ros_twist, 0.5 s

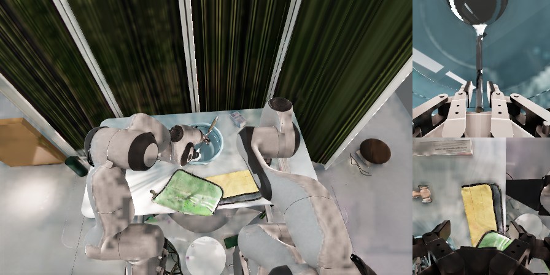R 327 -241 304, -2 -1 -100, -100 -2 2, 85. L 556 0 86, 45 -33 -83, 59 81 0, 24. Camera -129 -32 1201, 52 2 -85, 0 -100 -2

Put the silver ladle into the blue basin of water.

right_twist: {linear: {x: 0.000, y: 0.000, z: 0.000}, angular: {x: 0.00, y: 0.00, z: 0.00}}
right_gripper: {position: 0.085}
left_twist: {linear: {x: -0.022, y: 0.020, z: 0.112}, angular: {x: 0.18, y: 0.23, z: 0.01}}
left_gripper: {position: 0.075}
